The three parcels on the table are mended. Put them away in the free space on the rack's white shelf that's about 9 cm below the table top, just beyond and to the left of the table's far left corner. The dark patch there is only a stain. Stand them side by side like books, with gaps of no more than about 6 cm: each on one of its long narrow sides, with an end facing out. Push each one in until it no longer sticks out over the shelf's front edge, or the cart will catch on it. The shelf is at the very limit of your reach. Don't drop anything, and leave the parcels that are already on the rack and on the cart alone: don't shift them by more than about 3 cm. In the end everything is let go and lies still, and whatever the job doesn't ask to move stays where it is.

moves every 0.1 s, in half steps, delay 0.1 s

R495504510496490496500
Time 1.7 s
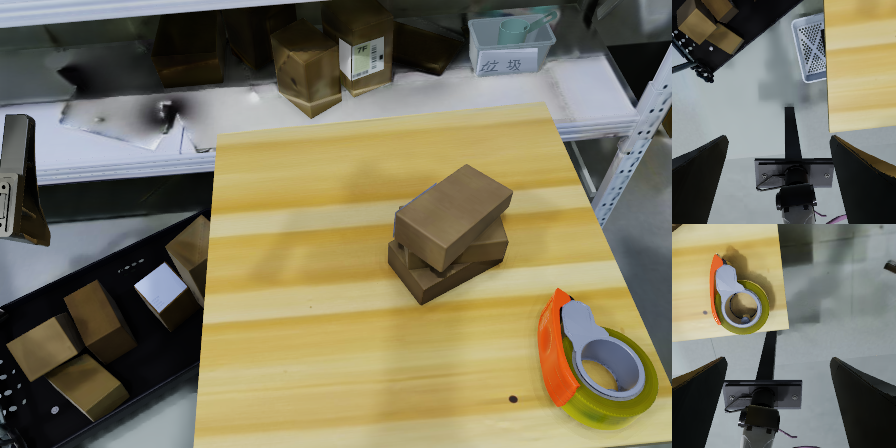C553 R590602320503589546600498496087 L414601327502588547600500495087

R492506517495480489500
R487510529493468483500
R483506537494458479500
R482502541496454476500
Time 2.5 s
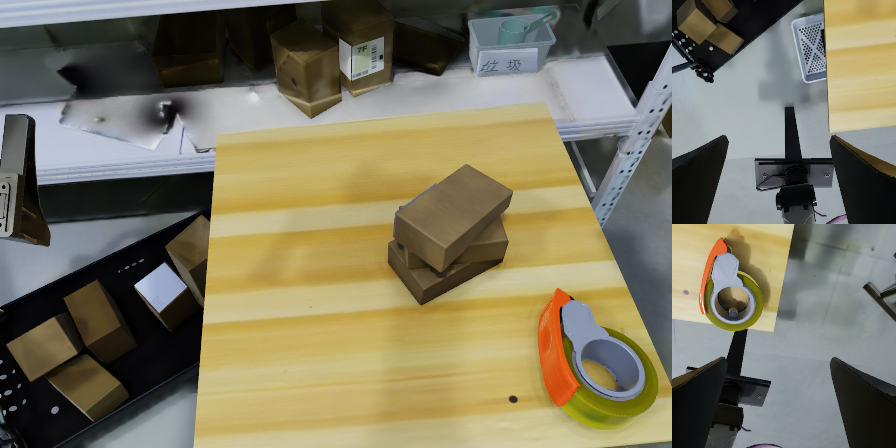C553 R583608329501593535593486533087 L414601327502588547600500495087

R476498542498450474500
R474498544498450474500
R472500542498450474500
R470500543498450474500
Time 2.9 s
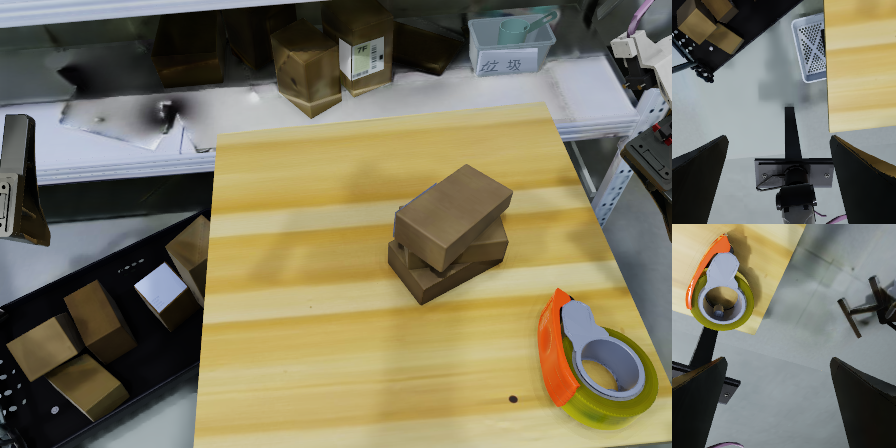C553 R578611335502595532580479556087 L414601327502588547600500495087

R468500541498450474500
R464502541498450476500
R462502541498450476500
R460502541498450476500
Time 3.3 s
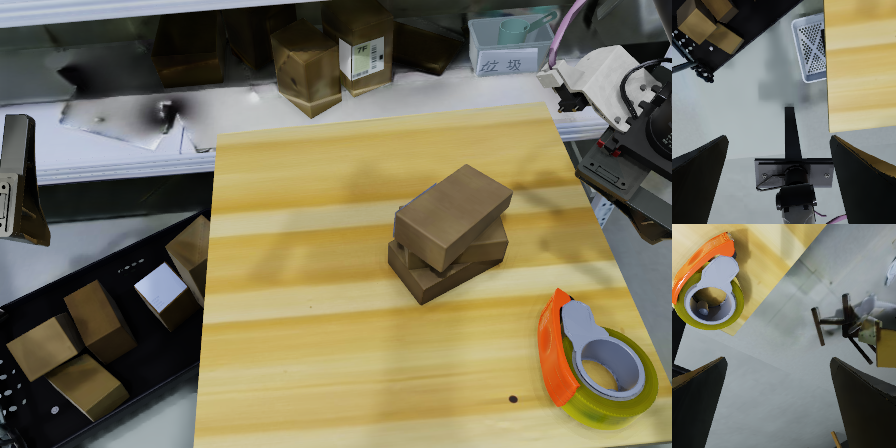C553 R572614340505596528560475576087 L414601327502588547600500495087

R458502540498450476500
R454504538498450476500
R452504538500450476500
R451504536500450476500
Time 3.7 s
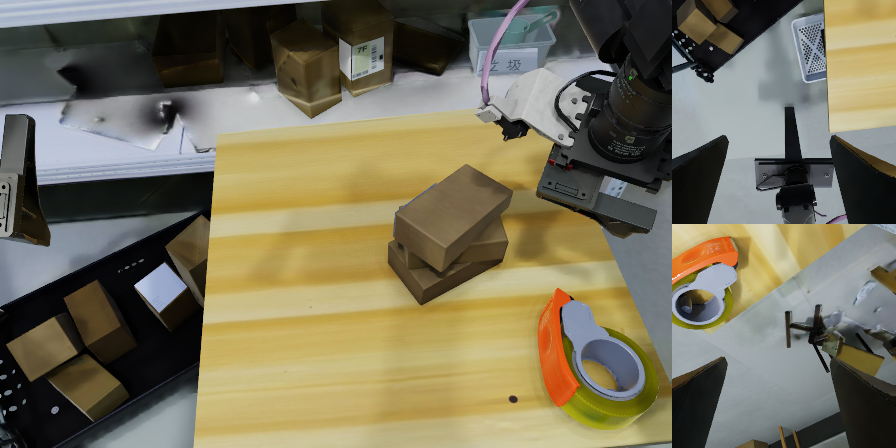C553 R565617344507596526539473588087 L414601327502588547600500495087

R449504536500450476500
R447506535500450476500
R445508533498450476500
R441508531498450478500
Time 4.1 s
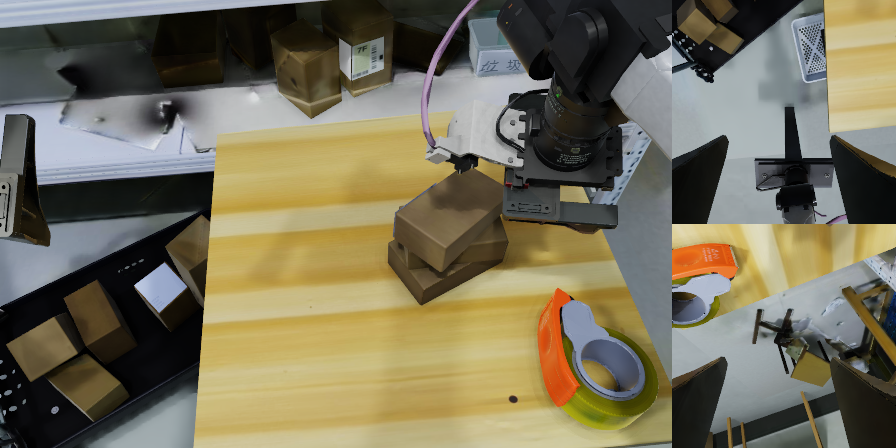C553 R555621349511596525510474596087 L414601327502588547600500495087

R439508529498450478500
R438508524498450478500
R436508522500450478500
R434510522500450476500
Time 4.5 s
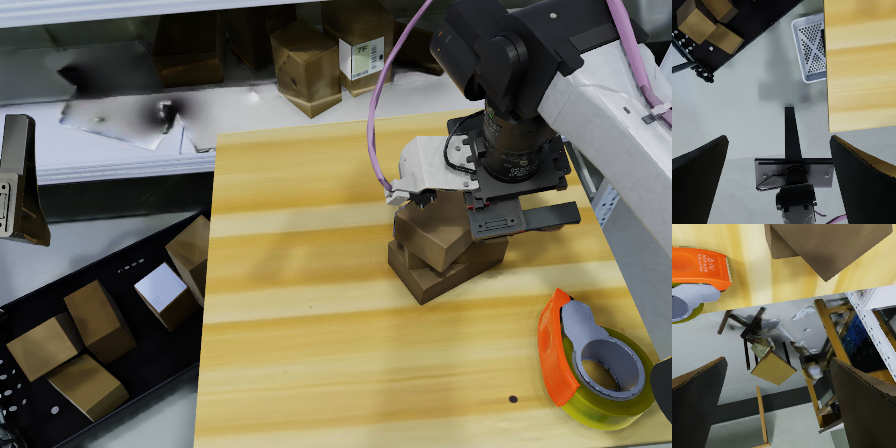C553 R546624351514596524486478597087 L414601327502588547600500495087

R432510520500450476500
R432512520500450476500
R432514516498450478500
R455504514499464484500
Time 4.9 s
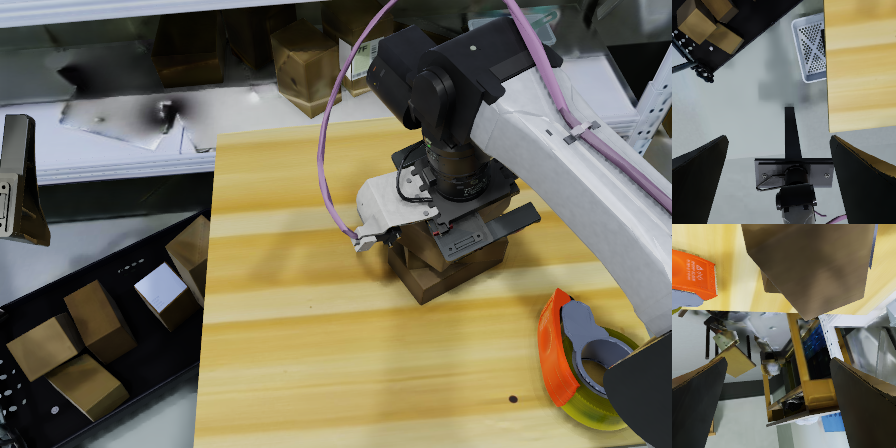C553 R533629353519595525457485589087 L414601327502588547600500495087

R459502510501468486500
R461500511503470486500
R457502508501470486500
R461502507501474488500
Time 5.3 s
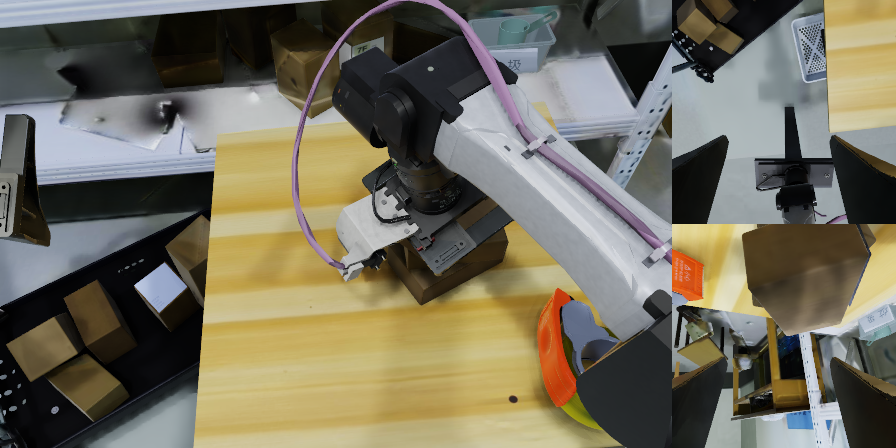C553 R528630353520594526445489583087 L414601327502588547600500495087

R467502509503478490500
R475498508503482490500
R475496506503484492500
R475498506503484492500
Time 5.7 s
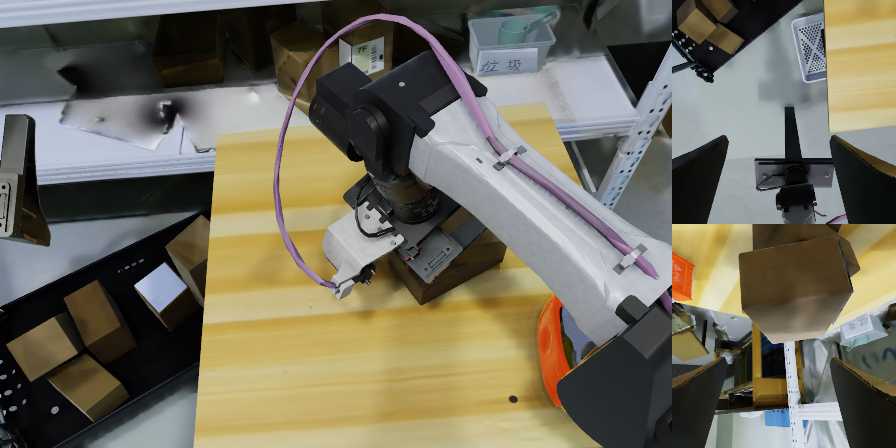C553 R524632353521594527437492577087 L414601327502588547600500495087

R475498506505484492500
R475498506505484492500
R480498504503486492500
R483500507503490494500
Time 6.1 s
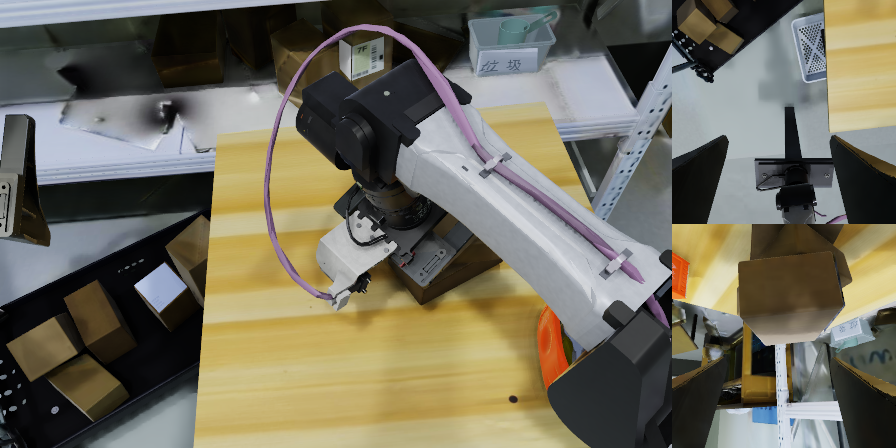C553 R521633353522593528432495573087 L414601327502588547600500495087

R487498507502494496500
R491494507504496498500
R491492507506496499500
R491492507506496499500
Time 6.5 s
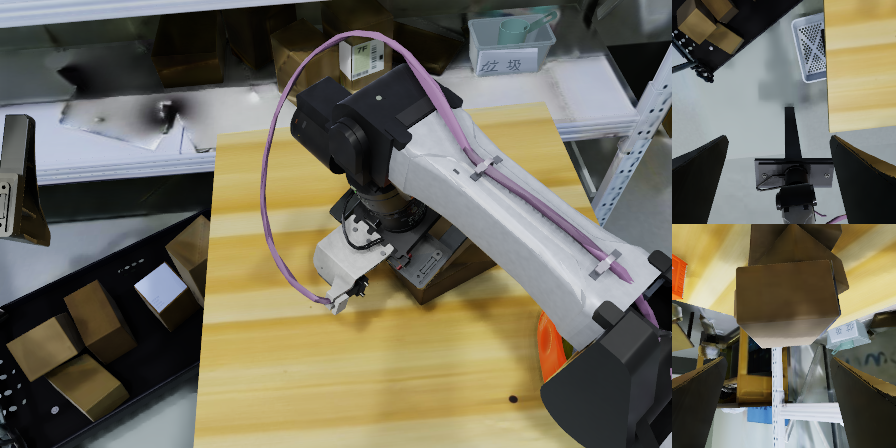C553 R520634353523593527431496572087 L414601327502588547600500495087

R493492505504496498500
R494492503
R494494503
R496498504
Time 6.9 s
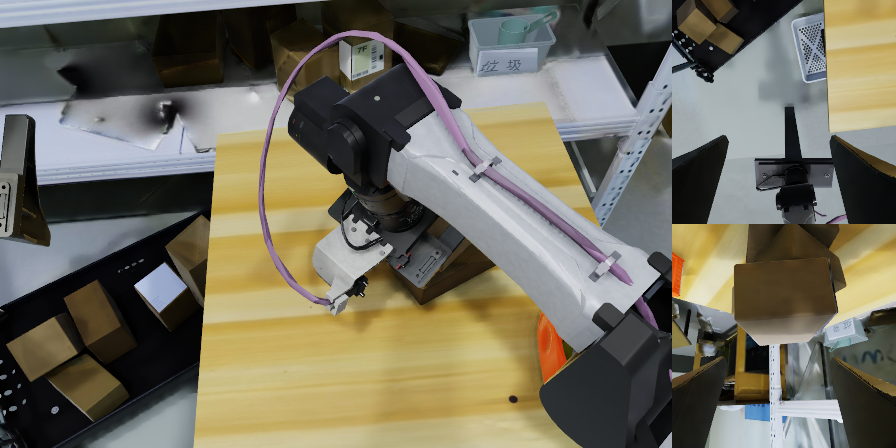C553 R520633353523593529430496571087 L414601327502588547600500495087

hold
hold
hold
hold
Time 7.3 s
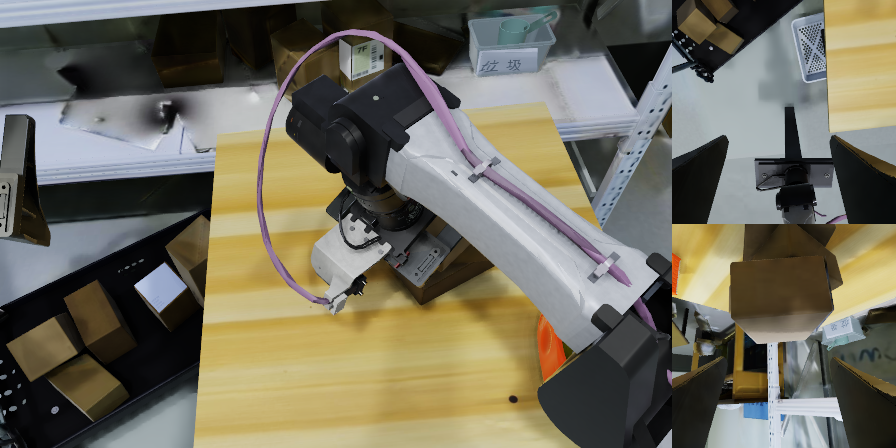C553 R519632354523593530429495571087 L414601327502588547600500495087

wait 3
R498506500503500492500
R494514499505500484500
R490520499508500477500
R490522499510502473500
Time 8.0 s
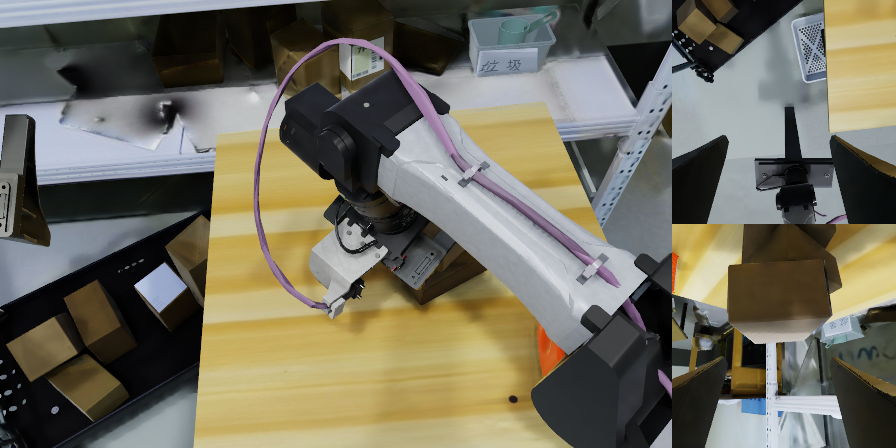C553 R518634354527591531428498569087 L414601327502588547600500495087

R498512500510504481500
R504500502509506491500
R510490505506506497500
R510490503506506499500
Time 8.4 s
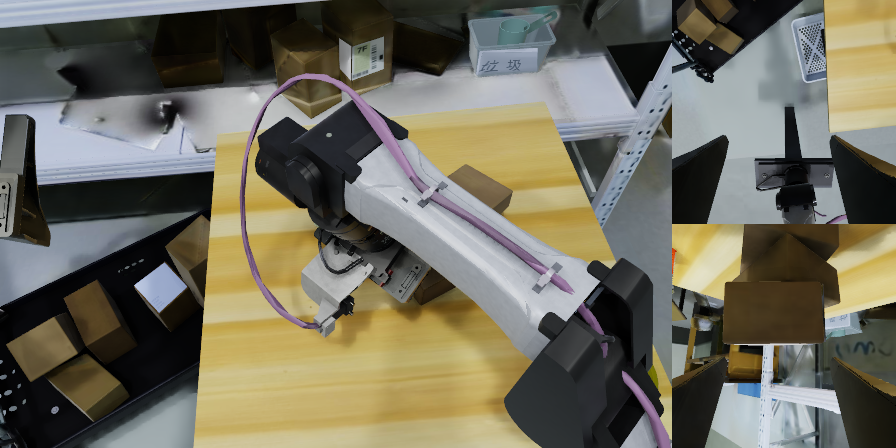C553 R516637354535587534427503568087 L414601327502588547600500495087

R510502505504506500500
R513514507
R517522508
R522520506
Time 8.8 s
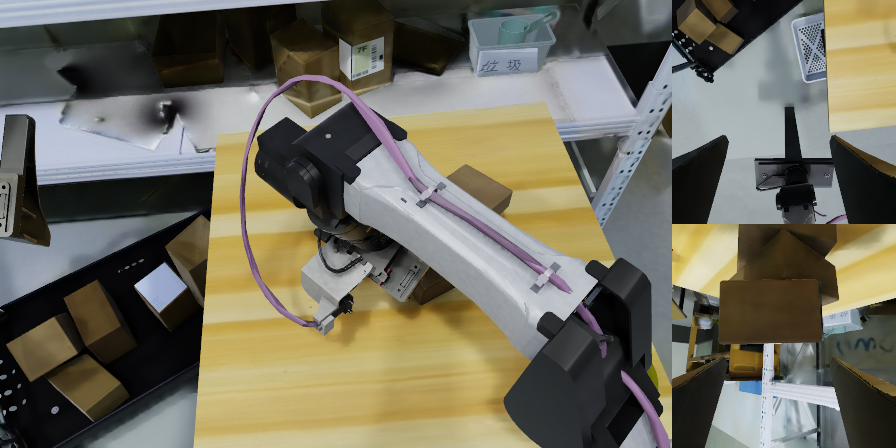C553 R516639354536587534428502569087 L414601327502588547600500495087

R524512506
R525506508
R527504509
R529508511
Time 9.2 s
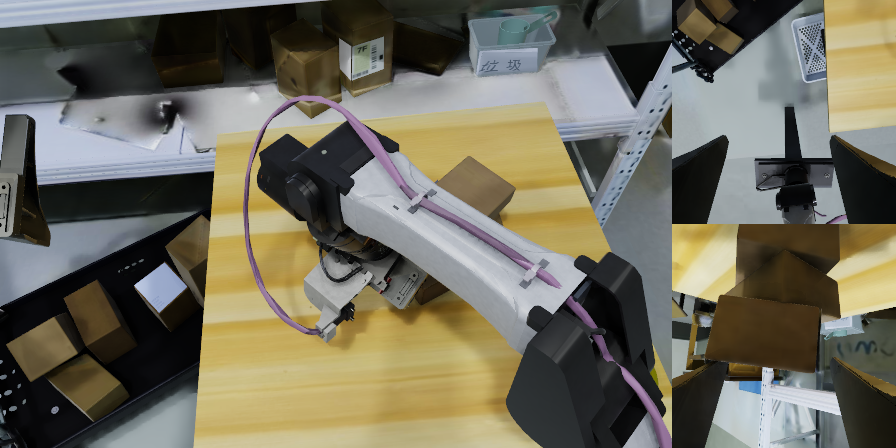C553 R516643355537586535428503569087 L414601327502588547600500495087

R529508509
R528514507496502504500
R524514506496502504500
R520510504496500504500
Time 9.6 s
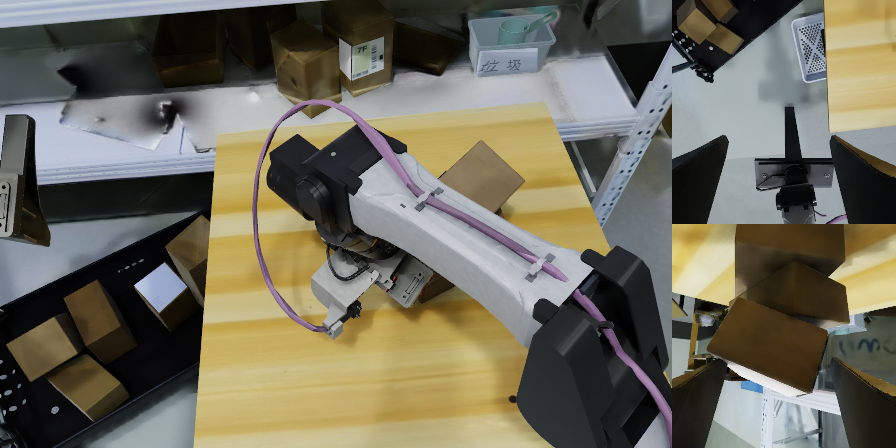C553 R519646357538585536428503570087 L414601327502588547600500495087

R520504504495500506500
R520506504495500506500
R520502504497502506500
R516496501
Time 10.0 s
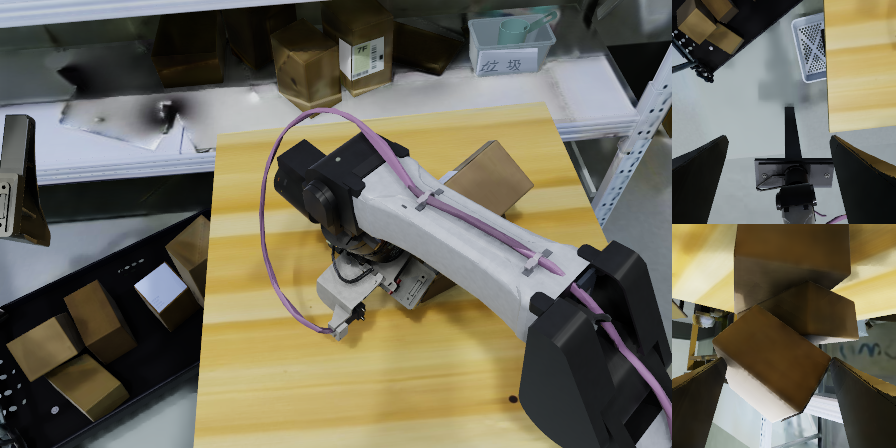C553 R520649358538586535428503570087 L414601327502588547600500495087

R514490499
R514490499497500506460
R514490499497500506460
R512488499497500506460
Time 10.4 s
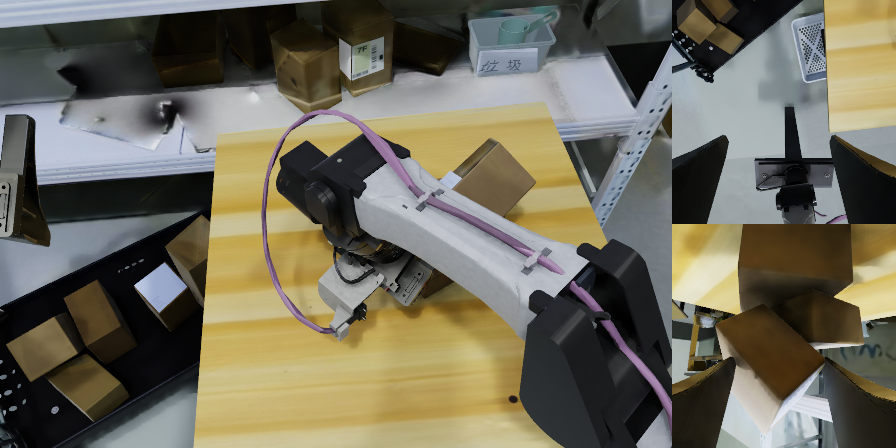C553 R520649358538586535428504570065 L414601327502588547600500495087

R512484499499500506460
R508486499500502504460
R502488498502500502460
R498490500
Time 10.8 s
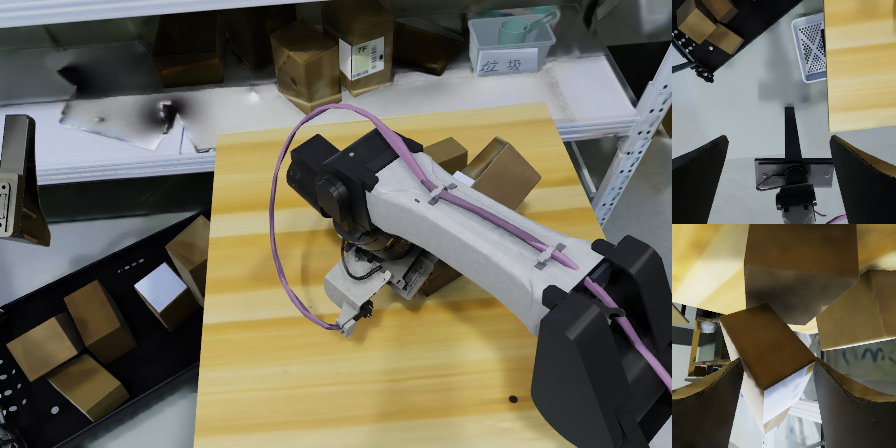C553 R522649358536587533429503570057 L414601327502588546600500495087

R498490498
R498492500
hold
hold
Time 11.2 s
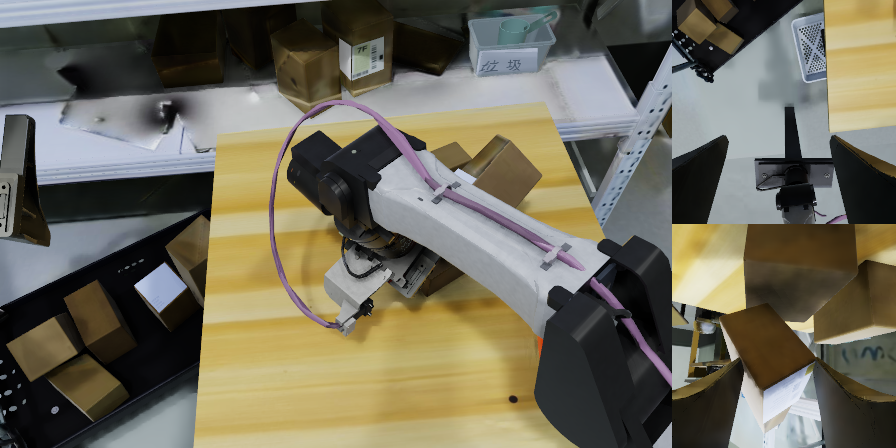C553 R522648358535587534429502570057 L414601327502588546600500495087

hold
R496494500501500506490
R494490501503498514490
R490488499504496522490
R488486497502496526490
R490490497500496526490
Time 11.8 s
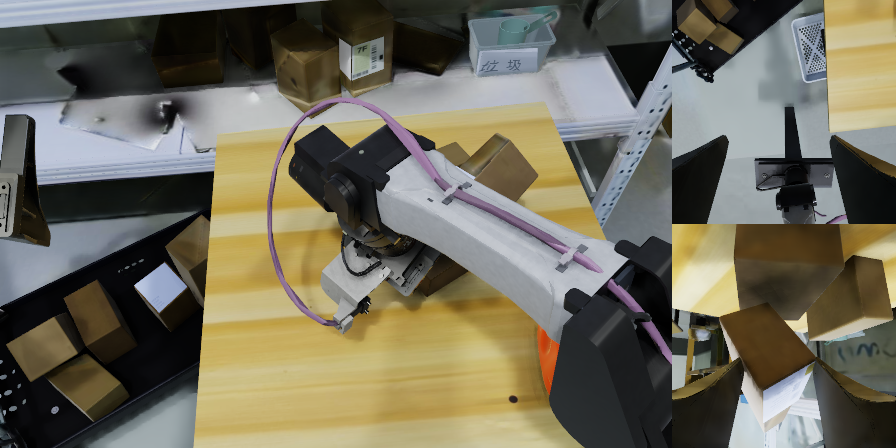C553 R520646358529588537428494569057 L414601327502589546600500495087

R490498497498496526490
R490504497496494526490
R488506495496494526490
R488506495497494528490
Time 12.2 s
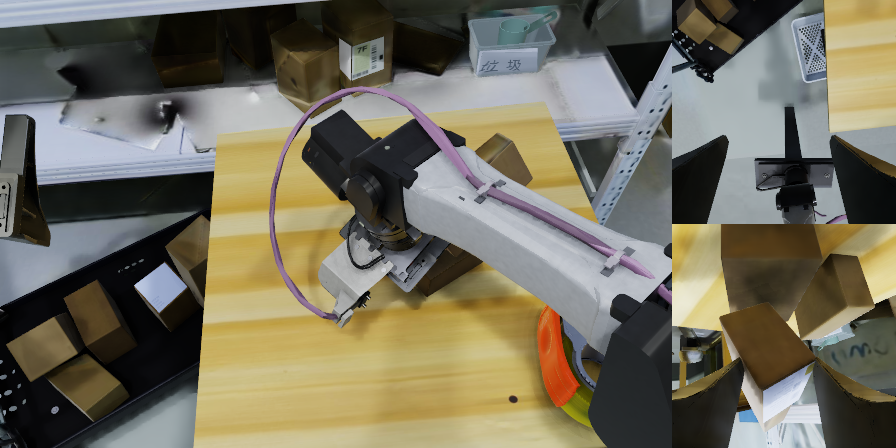C553 R519644358516590540428483567057 L414601327502589546600500495087

R488508495497494528490
R488508495497494528490
R488510495497494528490
R488510495497494528490
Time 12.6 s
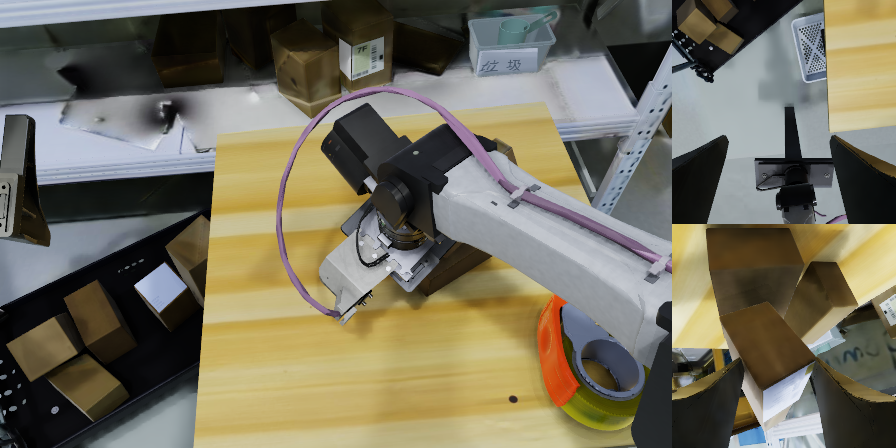C553 R517643358500591542430470565057 L414601327502589546600500495087

R488510495497494528490
R488510495497494528490
R489512493497492528490
R489512493497492528490
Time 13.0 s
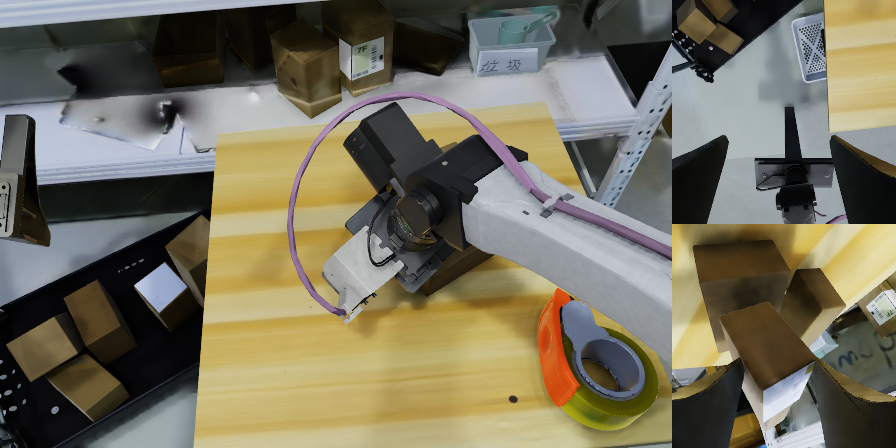C553 R516644358487589545434459563057 L414601327502589546600500495087

R487512493497492528490
R487512493497492530490
R487512493495492530490
R489510493494492522490
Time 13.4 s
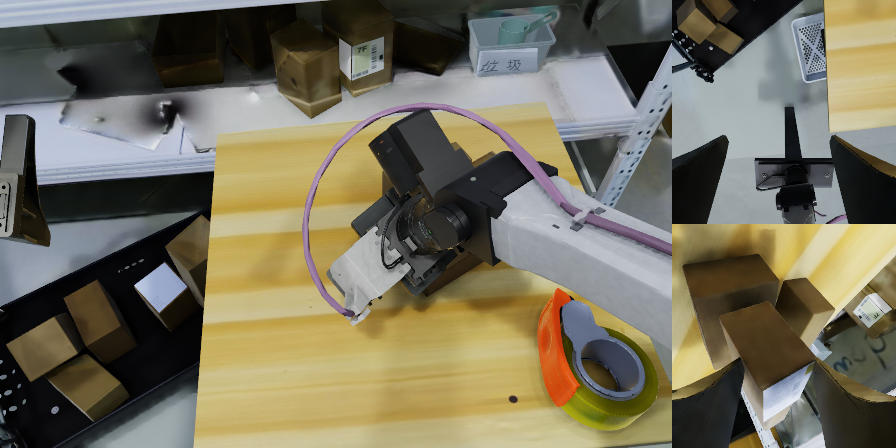C553 R515644358474585546439449560057 L414601327502589546600500495087

R490508495495494514490
R490508495495496510490
R492508497497496506490
R494506499497498506490
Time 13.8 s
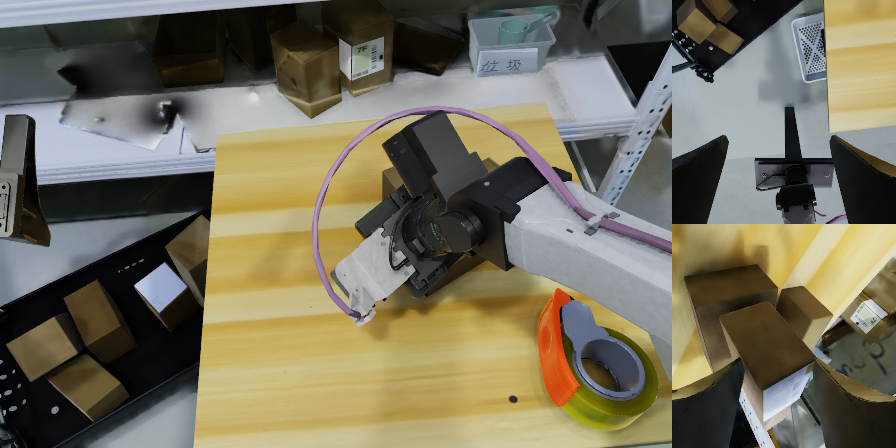C553 R515645357470585544440447560056 L414601327502589546600500495087

R494504499497498506490
R496504500
R498504500
hold
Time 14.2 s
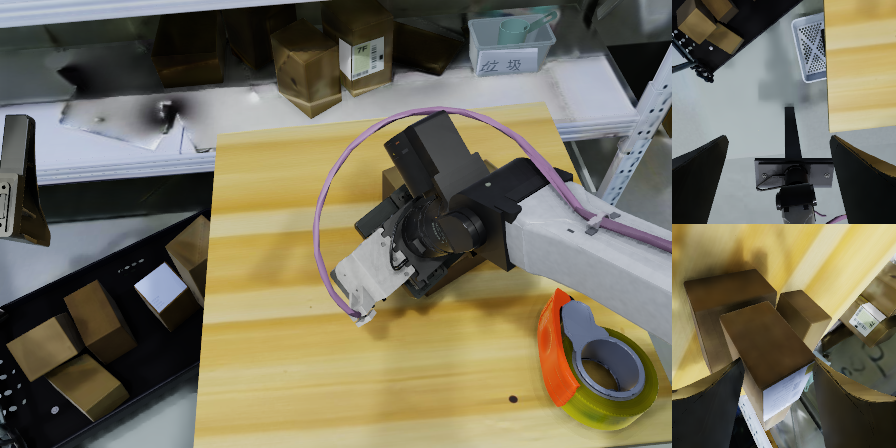C553 R514645357468584543441447560056 L414601327502589546600500495087

hold
hold
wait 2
R500506500
R500512500
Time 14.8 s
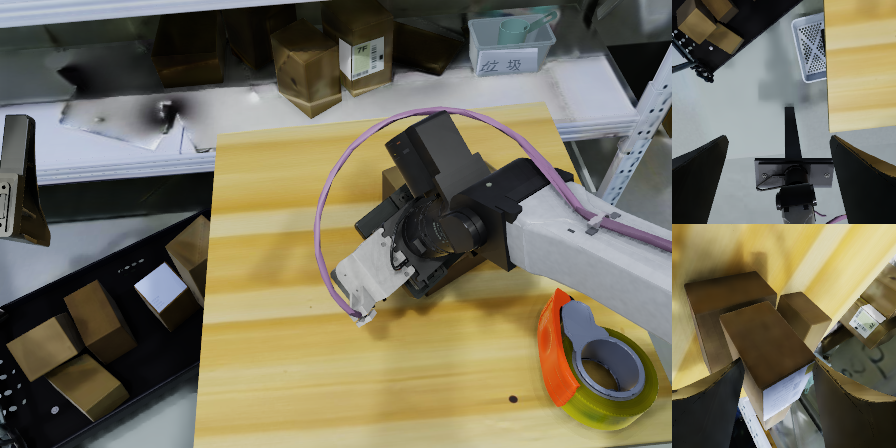C553 R514645357467584543441446560056 L414601327502589546600500495087

R500518500
R502520500
R502520500
R502524498
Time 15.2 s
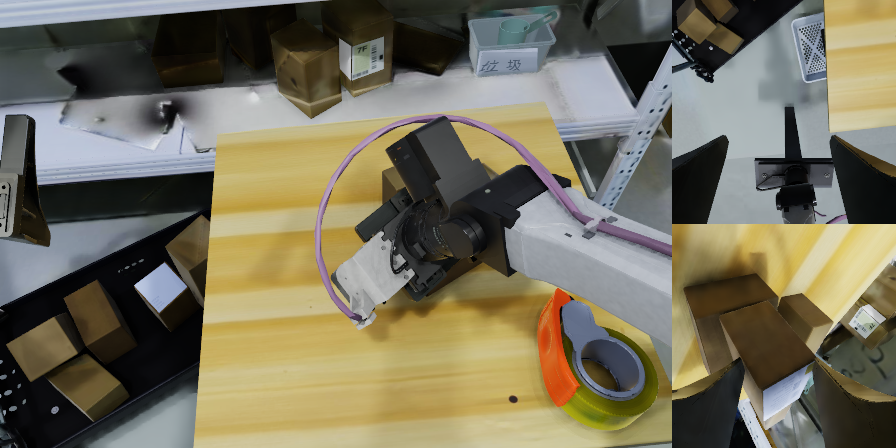C553 R514647357467584544441446560056 L414601327502589546600500495087

R500524500
R500526498
R500526500
R500532498
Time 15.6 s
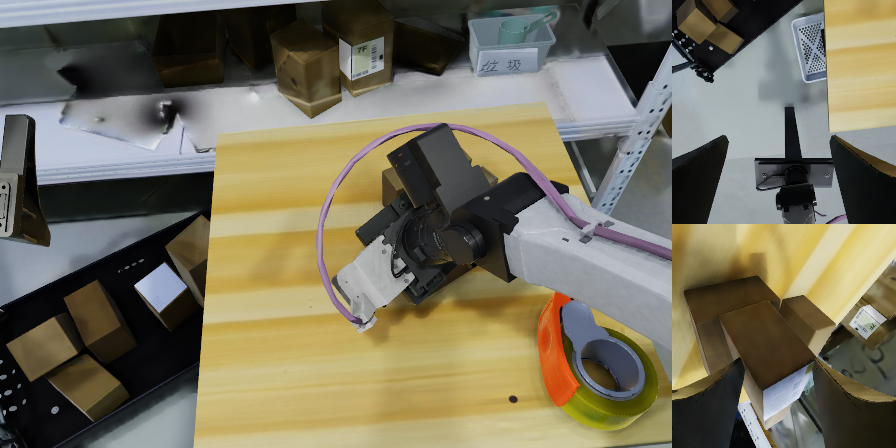C553 R514649357466583545442444559056 L414601327502589546600500495087

R500500500500500500490
R500500500
hold
hold
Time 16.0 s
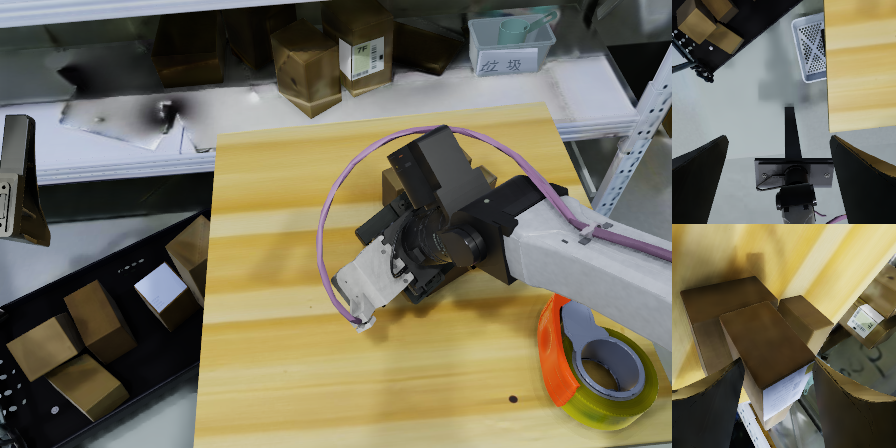C553 R514649358466582545442444559056 L414601327502589546600500495087

R500502500500500500532
R500500500500500500532
R500502500500500500526
hold
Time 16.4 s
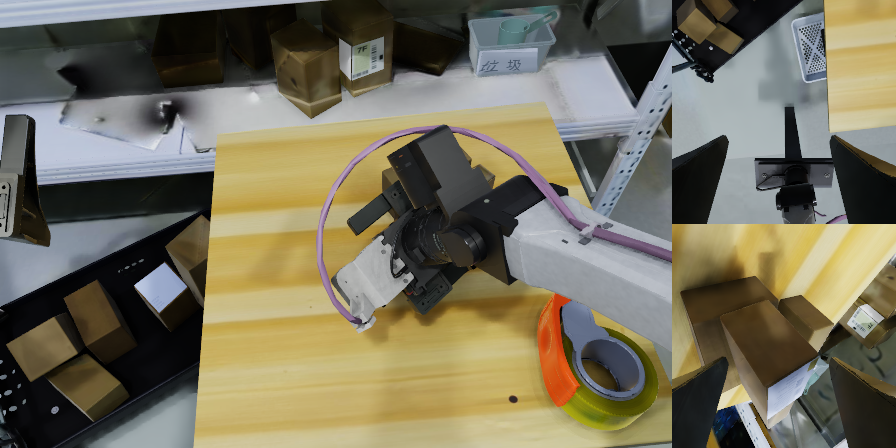C553 R514649358466582545442444559086 L414601327502589546600500495087

hold
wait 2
R509478487
R518456474
R529436468498504504500 L512510527506504499500
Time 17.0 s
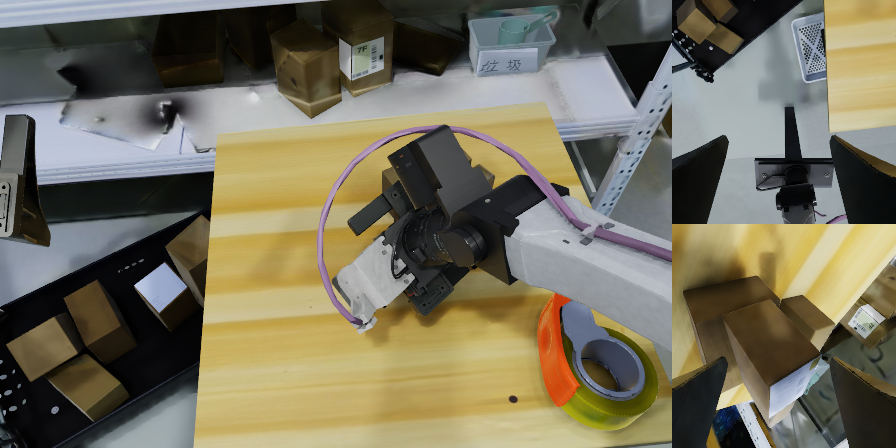C553 R515647356467583544441445560087 L414601327502589546600500495087

R533428473497506506500 L521520554510510499500
R523448486497506508500 L522520550508510499500
R514466505493512511500 L532524551508512497500
R510476519490518517500 L539526560512512495500
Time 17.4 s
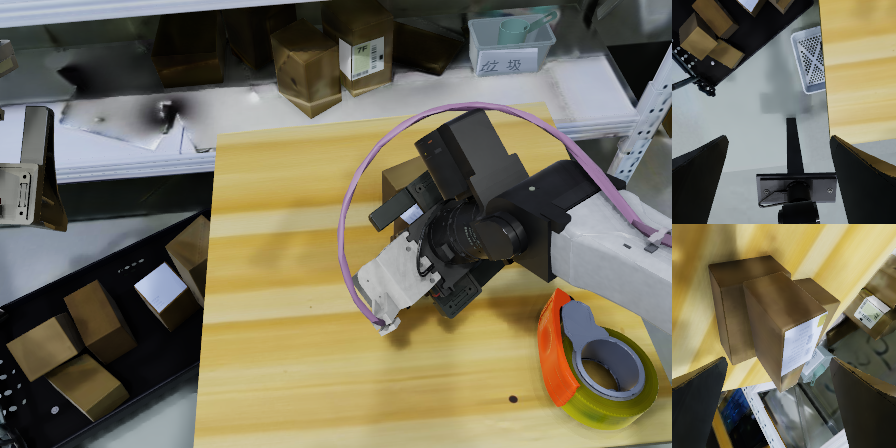C553 R521640351467584543443446562087 L415604334504586551600501492087

R512480525486522521500 L546530568515516493500
R506492521486518517500 L538526546507512493500
R502500518485518515500 L542528542507512493500
R504510518481520514500 L552528551511516493500
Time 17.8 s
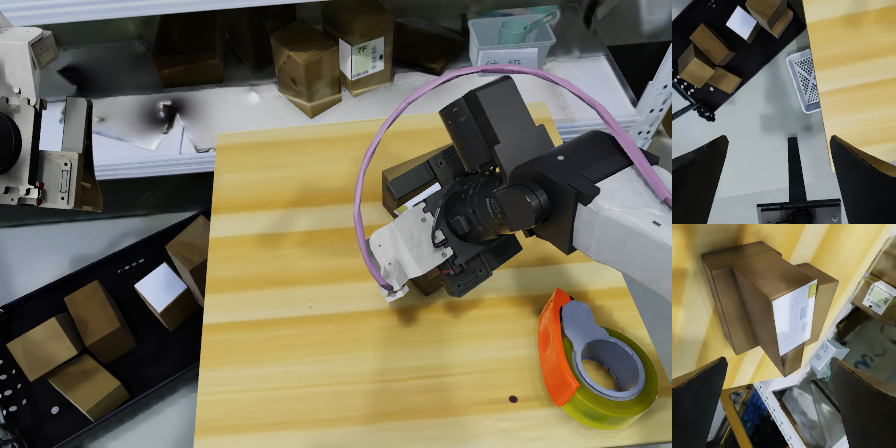C553 R524635354465583543453445569087 L420608344507582557599501486087

R510512523478522518500 L561532560513518491500
R506510521483518514500 L549528541507514493500
R504508518482518516500 L551530535507514491500
R502508518480520516500 L558528541511516491500
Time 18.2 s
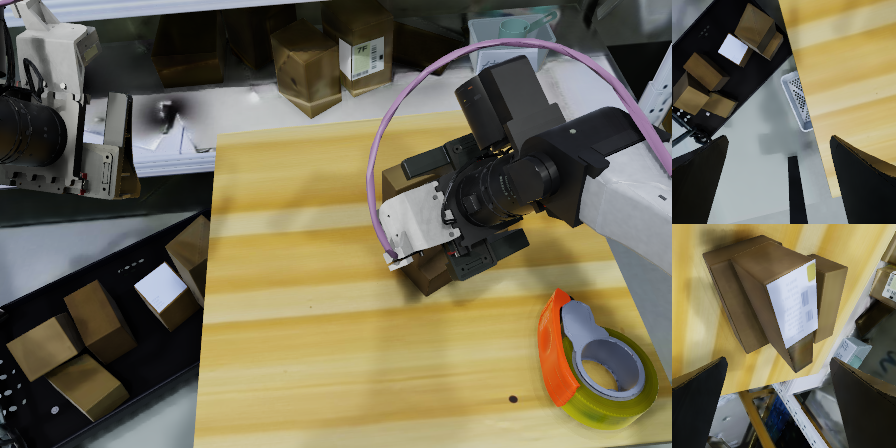C553 R527635356464585539463449577087 L427613353513578562598500479087

R510508521480522518500 L570534549513520489500
R504508518485518515500 L555530531507516493500
R505510516483518514500 L558534525505516492500
R505508514480520516500 L567532532511516491500
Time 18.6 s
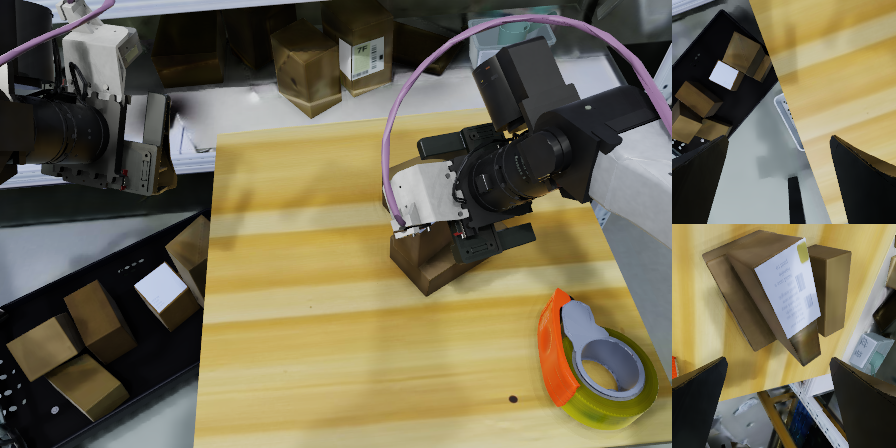C553 R531635358462585536475453585087 L435618361520572567596500472087

R510508519478524518500 L579536537513520489500
R507510517483518514500 L560534522505516490500
R505510516482518516500 L563536516505516490500
R507512515480520518500 L573532519511518489500
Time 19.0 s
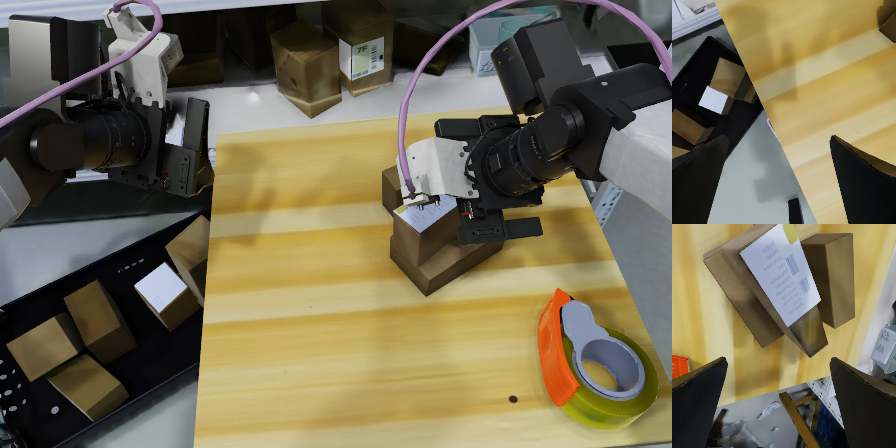C553 R534634359460585534487458590087 L444622367527566570593499465087

R511510517478522520500 L587538520513522489500
R505512514483518514500 L566536508505518492500
R503512512482518516500 L566538502505518492500
R505512511480520516500 L574532505509520489500
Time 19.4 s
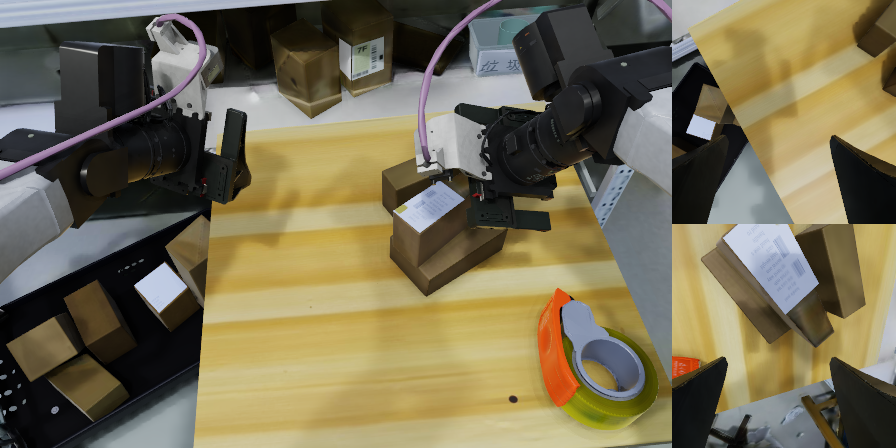C553 R537634361458585532497464593087 L454627370535560572590499457087

R513512515478524518500 L588536502511524487500
R507512515483518514500 L569536496505518490500
R505512512482518516500 L567538488505518490500
R505514511480518518500 L576532487509520489500
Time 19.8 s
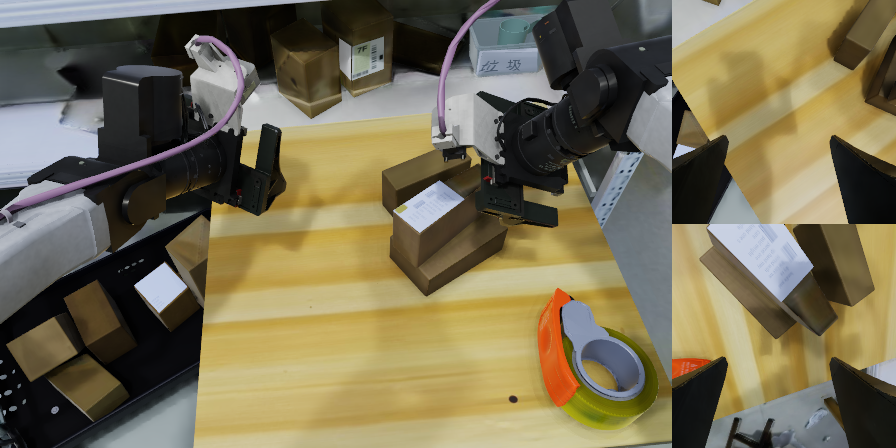C553 R540634362455584530509471595087 L465631371544552573586499449087

R511512515478522520500 L588536482511524489500
R507514513482518516500 L568536480505520492500
R505514512482518516500 L565536474505520492500
R505514511480520518500 L571530470509522489500
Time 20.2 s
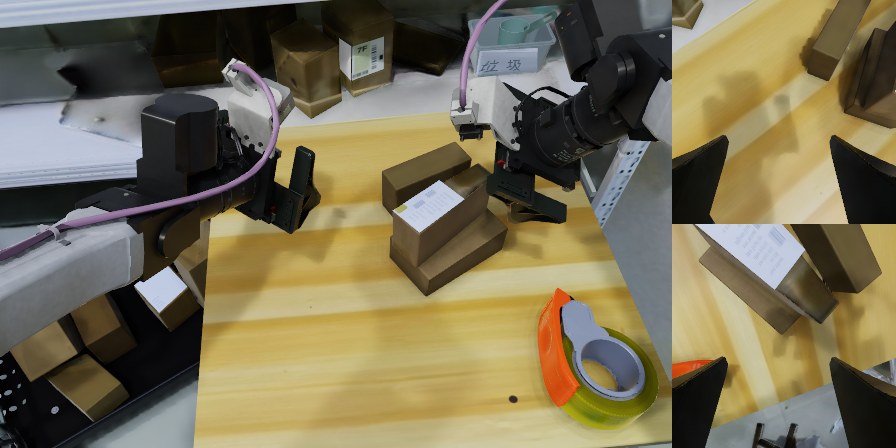C553 R544634362452583528521479596087 L476636370553543573581499441087

R511514513478522520500 L586534464511526487500
R507516513480518516500 L565534466505522490500
R505516511480518516500 L560536459503522492500
R505514511480520518500 L562528453507522489500
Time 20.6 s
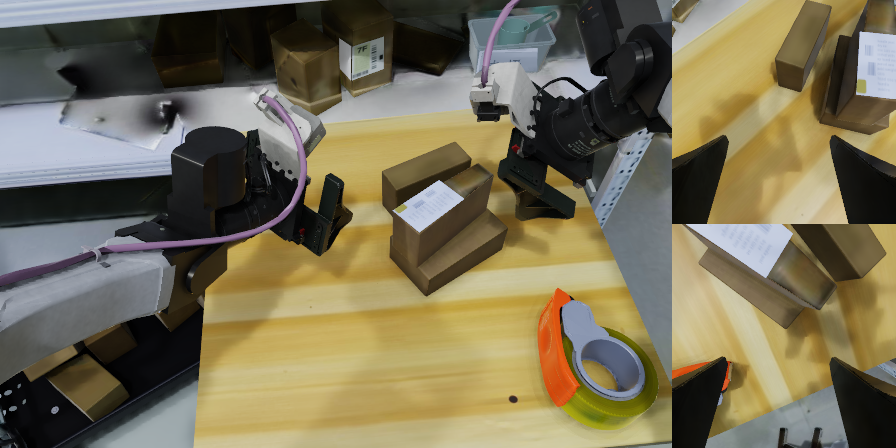C553 R547634363449582527531488594087 L487640366563535570574500433087

R511514511478522520500 L575528443511526487500
R507514513482518516500 L559530451505522492500
R509516513480520518500 L553530447503522492500
R511516511478522522500 L553522443507524489500
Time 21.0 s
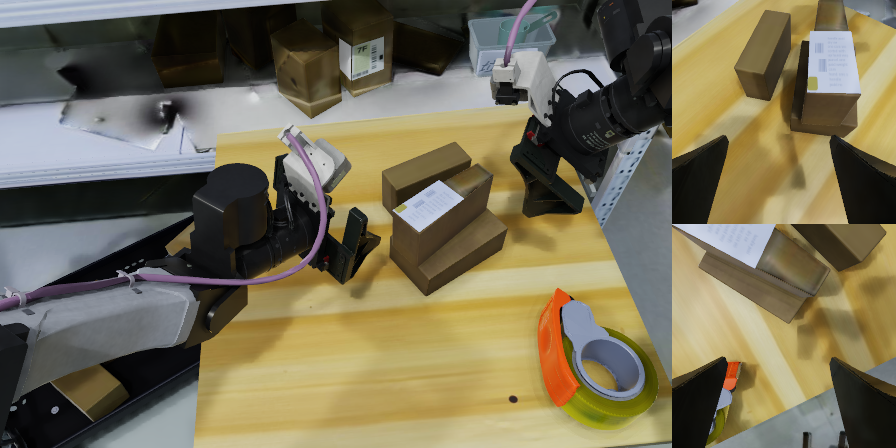C553 R550634364447580527540497591087 L495643359571527565568501427087

R513516511478522522500 L556520439507524489500
R519516512476526524500 L538524453501518494500
R519516512471530528500 L520516474498510498500
R525514514469532531500 L509504489500506498500
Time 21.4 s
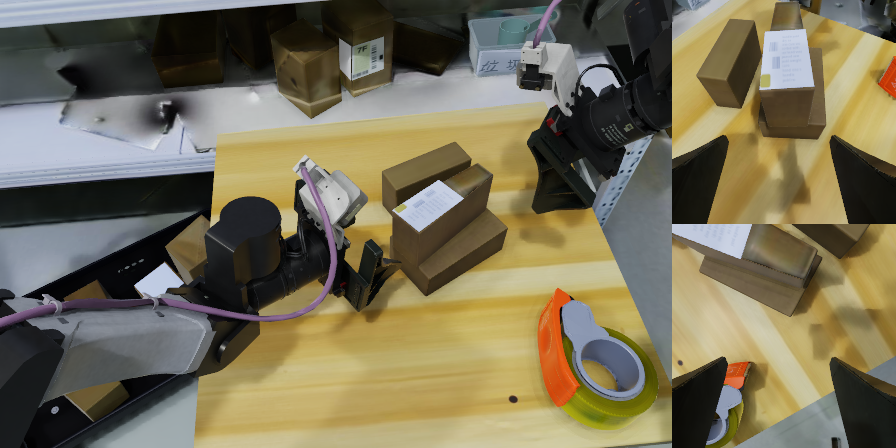C553 R555635365443578526551509586087 L502645353577521560561501421087

R527514514469534533500 L509502491
R513514513476524526500 L509502491
R507510509478522524500 L509504491
R505508511480520524500 L509504493
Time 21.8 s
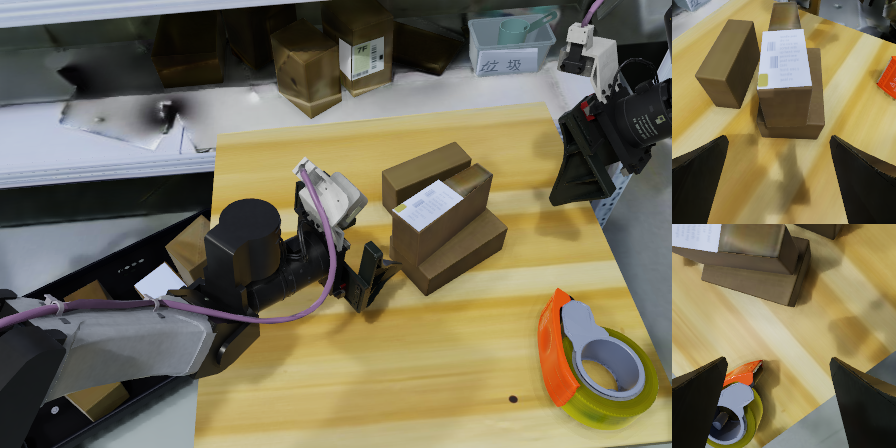C553 R561635366438574527563526573087 L502645352578520560561501421087

R507508511480520524500 L507504493
R509512511482516520500 L502502496
R505512509482514518500
R503510508484512517500
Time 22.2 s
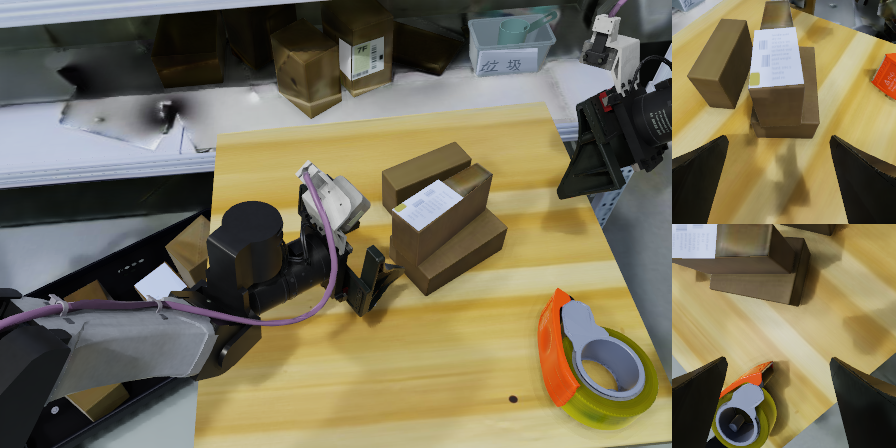C553 R564635366434570528567536565087 L503646351579520558559500419087

R505510511484514517500
R509510511484514519500
R505512511487510515500
R499514510489506511500
